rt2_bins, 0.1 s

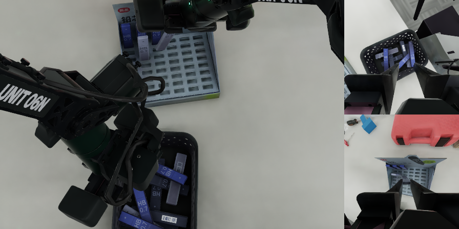R 454 -37 160, 35 33 -88, 22 -94 -26, 17. L 181 40 117, -23 -34 -91, -87 49 4, 32. Camera -13 -13 838, 40 -2 -92, -2 -100 1

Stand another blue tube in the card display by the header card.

0 130 129 125 127 131 124 255 122 126 126 134 125 131 151
